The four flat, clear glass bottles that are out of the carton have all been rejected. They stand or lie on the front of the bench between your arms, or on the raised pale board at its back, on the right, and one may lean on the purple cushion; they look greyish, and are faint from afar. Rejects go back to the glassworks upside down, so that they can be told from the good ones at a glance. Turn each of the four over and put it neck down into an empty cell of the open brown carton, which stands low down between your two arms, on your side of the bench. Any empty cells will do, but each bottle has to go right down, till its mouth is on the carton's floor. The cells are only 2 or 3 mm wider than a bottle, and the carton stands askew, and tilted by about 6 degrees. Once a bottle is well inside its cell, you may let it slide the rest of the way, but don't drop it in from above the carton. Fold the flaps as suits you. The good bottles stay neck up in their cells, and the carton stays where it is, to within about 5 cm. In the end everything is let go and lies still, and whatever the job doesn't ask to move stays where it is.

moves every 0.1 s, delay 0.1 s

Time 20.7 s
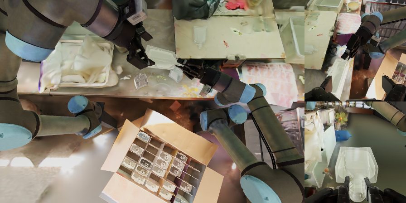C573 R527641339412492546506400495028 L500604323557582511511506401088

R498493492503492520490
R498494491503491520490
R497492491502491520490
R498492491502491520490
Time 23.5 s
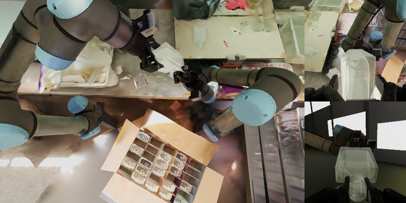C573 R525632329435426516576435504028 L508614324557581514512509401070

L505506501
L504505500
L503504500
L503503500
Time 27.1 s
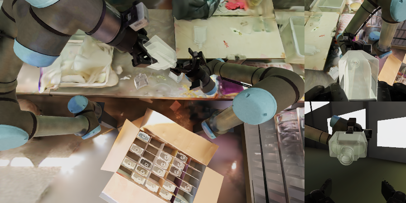C573 R525626340435427519575434505088 L501607323557581514512509401050

R496521535485511490500
R496531540482513487500
R497542543480515484500
R499554543479516481500
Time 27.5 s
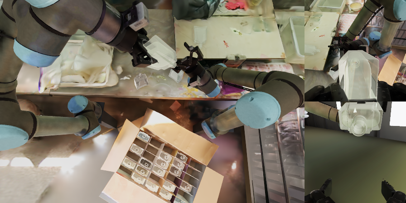C573 R523635353430442543567426508088 L501607323557581514512509401050

R502565540479515478500
R505575535479514476500
R509583528480513474500
R513588520481511473500
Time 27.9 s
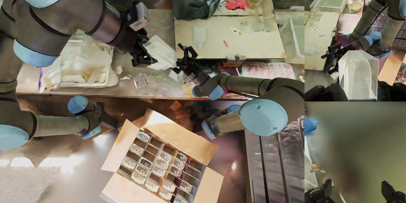C573 R524659368430478567546414520088 L501607323557581514512509401050

R516588511482509473500
R519584504483507475500
R520575497485505477500
R518564493488503481500
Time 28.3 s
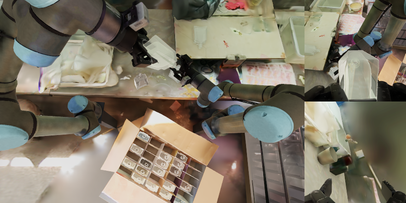C573 R530691372437517576520409537088 L501607323557581514512509401050

R515548493491502485500
R510530495494501491500
R505512497498500496500
R501503499
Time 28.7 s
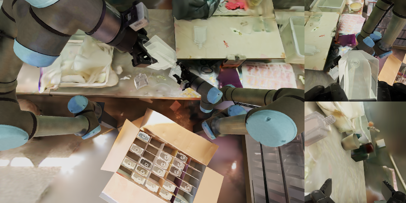C573 R535707370443536574506412547088 L501607323557581514512509401050

hold
hold
hold
L504508497499501502490
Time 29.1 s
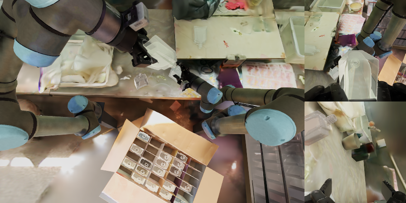C573 R535707369443536574505412546088 L501607323557581514512509401050

L515531487498503506490
L528566471497507513490
L536601451497511519490
L532628430498515523490
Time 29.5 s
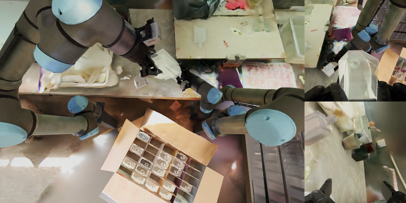C573 R535707369443536574505412546088 L508622316549586509506507400050

L518589449499510516490
L506599439501512517490
L492618425504514521490
L490607431504513519490
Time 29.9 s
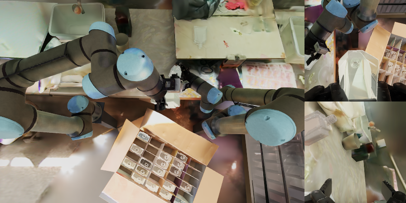C573 R535707369443536574505412546088 L514660294529596503488506401050

L474601435507512518490
L458607435509514518490
L459596441508513516490
L455579456508512513490
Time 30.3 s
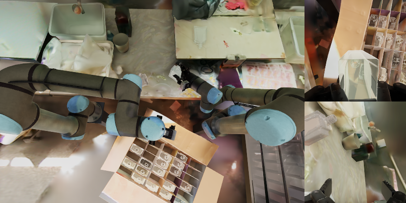C573 R535707369443536574505412546088 L502702268505599509469510406050

L449574463509512512490
L435585459511514514490
L458550479508509508490
L481522492504504503490
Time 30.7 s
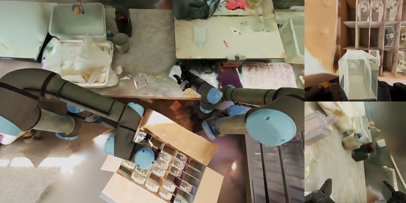C573 R535707369443536574505412546088 L484728255492598520453515413050

L495506498
hold
hold
hold
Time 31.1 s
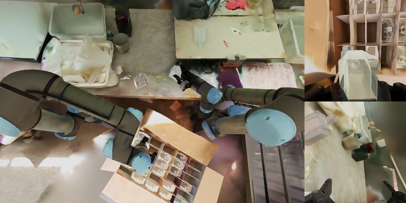C573 R535707369443536574505412546088 L481732254491597523451516414050

hold
R501503503496498493500 L499502500
R503505505493497486500 L498505500
R504505507491496482500 L497508500
R504506507491496482500 L497509500
R503506507491496482500 L497509500
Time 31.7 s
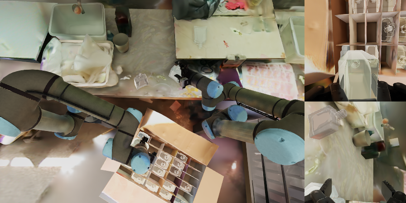C573 R536709371448551568489417554088 L480733254492597523451516414050

R504506508492496481500 L497509500500500499490
R503506507492496481500 L497510500
R504506507491495481500 L497510500
R503505507491495482500 L499510501
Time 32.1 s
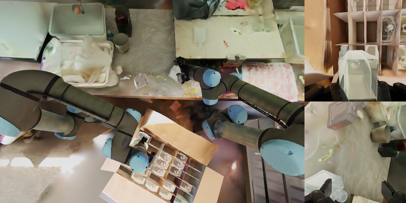C573 R537712374459570559467428562088 L479736254492597523451516414050

R504506507491496482500 L499512502
R503507506491496482500 L500513502
R504506506491496483500 L500512502
R503504504494497488500 L501509502
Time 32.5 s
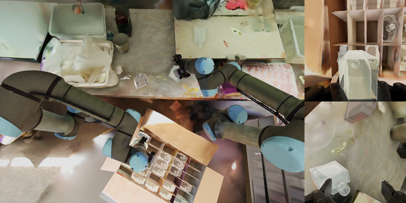C573 R539714376474584548449446567088 L479740254493597523451516414050

R503504504495498489500 L500508502
R502504503495498489500 L500508502
R502504505494497488500 L500509502
R501503502496498493500 L501506502
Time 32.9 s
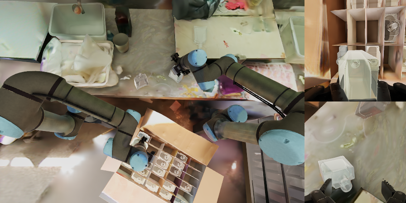C573 R540715378485590541440459569088 L478743255493597523451516414050

R502503503497498493500 L500505501
R502503502496498492500 L500505501
R502503504495498490500 L500507501
R502503503496498492500 L500507501
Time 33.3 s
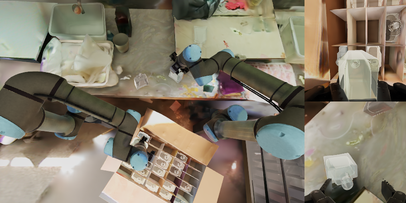C573 R540716379494593535434469569088 L479745255493597523451516414050

R501502502498499495500 L500505501
R501502501498499495500 L500504501
R501502502497499494500 L500504500
R502502502496499493500 L500505500
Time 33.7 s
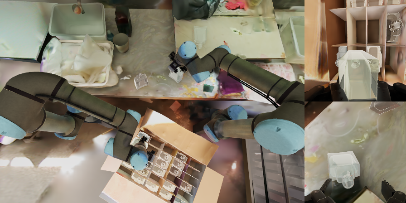C573 R541717380500595532431477569088 L479746255493597523451516414050

R502502502497499494500 L500504500
R501502501497499495500 L499504500
R501502502498499495500 L499504500
R501501501498499496500 L499504500
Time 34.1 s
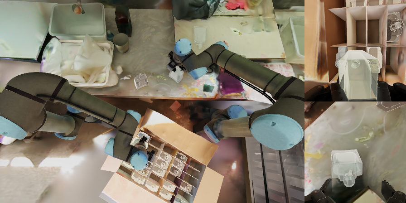C573 R541718381507596528428485568088 L478747255493597523451516414050

R501501501498499496500 L500503500
R501501501498499496500 L500503500
R501502502498499496500 L500504500
R502502502498499495500 L500504500
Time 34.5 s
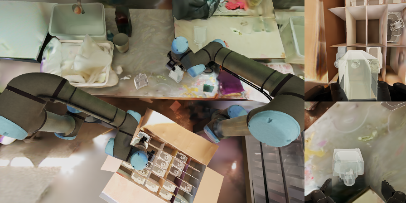C573 R541718381512596526427490568088 L478748255493597523451516414050

R502502502497499495500 L499504500
R501501502497499495500 L499504500
R501501501497499496500 L499504501
R501502501498499496500 L500504500
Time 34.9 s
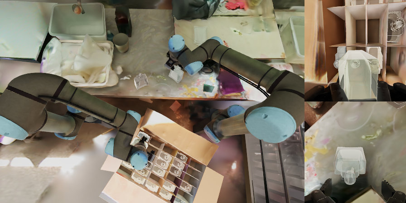C573 R542719382517596523426497567088 L478749255493597523451516414050

R501501501499499497500 L500503500
hold
hold
hold
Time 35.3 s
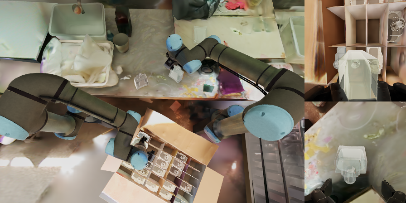C573 R542719382520596522425500566088 L478750255493597523451516414050

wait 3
R502504499500500500469 L499500499
R504507498500500500469 L498499497
R506510497500500500469 L499500499497500501490
R506509498500500500485 L501500501495500503490
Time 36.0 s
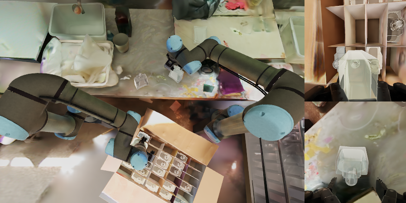C573 R543721382520596522425500566064 L478750255492597523451516414050

R506509498 L503501504492500504490
R506509498 L503501505492500504490
R506511500500501501494 L503502506492499504490
R504513502500501501494 L503503506492499504490
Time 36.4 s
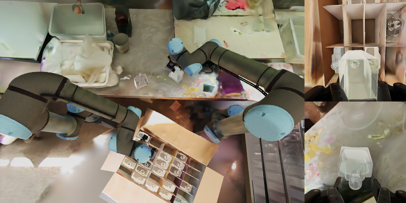C573 R545724381520596522425500566056 L479751256488598514451506413050

R503514504500501500494 L502504505493499504490
R503515503 L501506504494500503490
R504513503 L500508502
R503512503 L499511502
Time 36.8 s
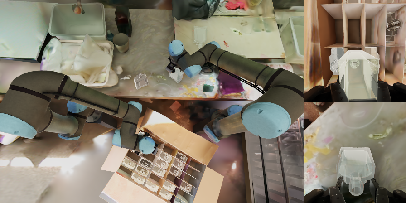C573 R546729382520596522425500567050 L479753258483598506451497413050

R502508502 L499513501
R502507502 L499515501
R502504501 L499515500
R502503501 L499515500
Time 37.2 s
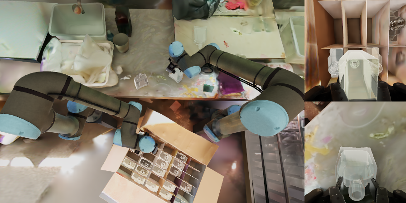C573 R547732383520596522425500567050 L479757258483598505451496413050

R501502500500500500460 L499515500
R501502500500500500460 L499516500
R500501500500500500460 L499513500
R500500500500500500466 L499511500
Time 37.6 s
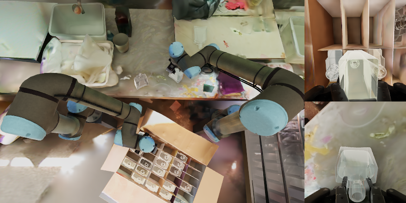C573 R547732383520596522425500567031 L479763258483598505451496413050

R500499500500500500473 L499507500
R500499500500500500473 L499506500
R500499500500500500473 L499503500500500500514
L499502500500500500512
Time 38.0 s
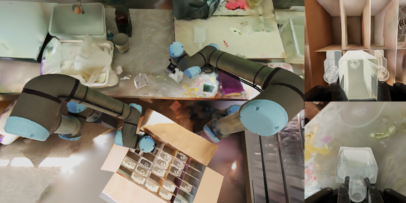C573 R547732383520596522425500567028 L478766258483598505451496413050

R500493500 L500501500500500500512
R500488500 L500501500500500500508
R500484501
R500485501 L500500500
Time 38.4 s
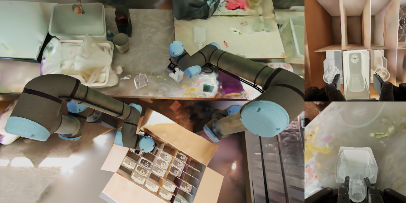C573 R547730383520596522425501567028 L478766258483598505451496413062

R500484501 L500497500
R499484500 L501494499
R499484500 L502488499
R499484500 L504485499
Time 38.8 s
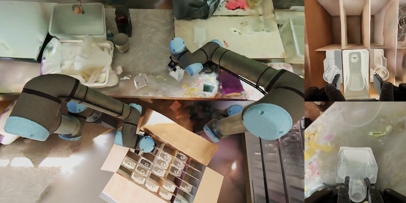C573 R547725383520596522425501567028 L478765258483598505451496413062

R500484500 L504483499500500499526
R500484500 L504483499500500500526
R500484500 L504483499500500500525
R499484501 L504483499500500500511
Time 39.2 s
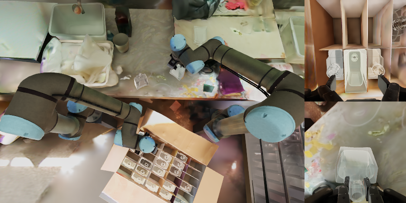C573 R547719383520596522425501567028 L479760258483598506451496413082

R499484501 L504483499
R499484501 L503483499
R500490500 L502489499
R500495500 L501495499
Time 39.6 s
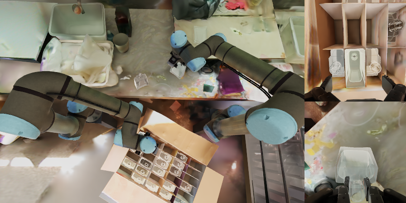C573 R547714383520596522425501567028 L480754258483598506451496413088

hold
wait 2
L510490503499498498500
L532466513497494494500
L561428532494488487500
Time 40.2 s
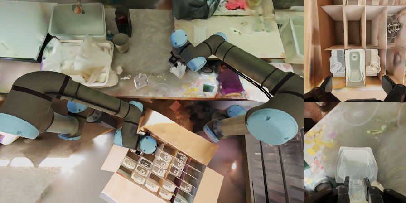C573 R547713383520596522425500567028 L482751258484599505452497412088

L580389555493483481500
L554418542495488486500
L548399556496486483500
L541370575496483479500
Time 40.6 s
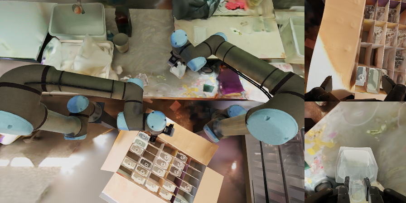C573 R547713383520596522425500567028 L505720273503600496467497406088

L536382569497485481500
L513379569498485481500
L492365573500484478500
L492380565501485480500
